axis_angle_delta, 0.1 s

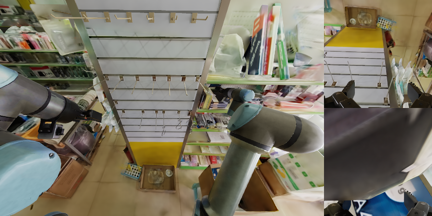R 886 -491 103, 89 4 -46, 15 91 38, 88. L 378 337 269, 48 1 -88, -2 100 0, 88. Camera 75 27 615, 74 0 -67, 0 -100 1

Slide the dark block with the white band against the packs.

right position: 0.2 2.2 0.1; rotation: 0.06 0.01 1.00 0.9
